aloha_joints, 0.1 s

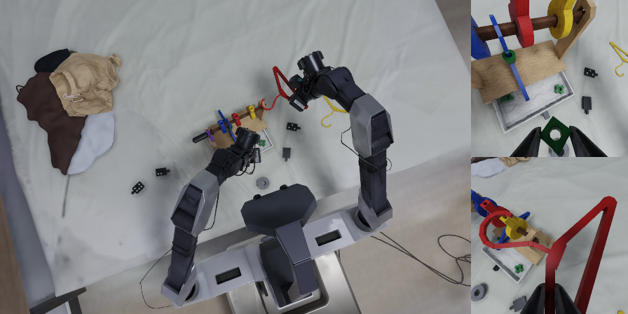R joints 9 115 -111 52 13 -29, 445 -224 253, 21 32 -93, 65 -75 -11, 9. L joints -49 124 -96 30 8 -28, 325 -23 184, 16 -31 -94, -30 -92 26, 29. Camera 173 82 1302, 14 -5 -99, -34 -94 0
[-0.862, 2.162, -1.683, 0.520, 0.137, -0.491, 0.31, 0.163, 2.000, -1.935, 0.915, 0.221, -0.512, 0.09]

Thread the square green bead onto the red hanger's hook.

[-0.837, 2.080, -1.709, 0.566, -0.015, -0.345, 0.00, 0.189, 1.906, -1.938, 0.964, 0.330, -0.793, 0.00]
